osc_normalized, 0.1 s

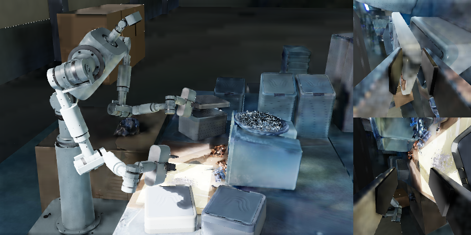R 407 -344 190, 37 86 -35, -15 -31 -94, 47. L 473 343 219, 43 81 -40, -23 -33 -92, 28. Camera 570 -1774 921, -10 93 -34, 99 10 0

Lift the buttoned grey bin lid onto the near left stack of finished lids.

[0.000, 0.000, 0.000, 0.000, 0.000, 0.000, -0.10, -0.024, 0.018, -0.083, -0.023, -0.007, 0.014, 0.87]
